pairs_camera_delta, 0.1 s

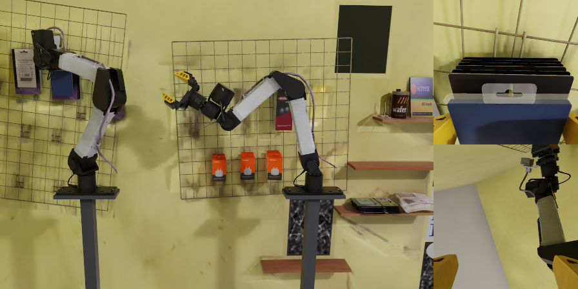R -161 -210 1429, -84 -53 4, -53 83 -13, 76. L -608 -319 1569, -5 -15 99, 100 -2 4, 80. Camera 667, 1 -98 -21

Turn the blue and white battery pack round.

R: position x=+0 y=+0 z=+0 grip=+1 | L: position x=+1 y=+2 z=+0 rotation rx=+0.0 ry=+0.5 rz=+0.4 grip=-12
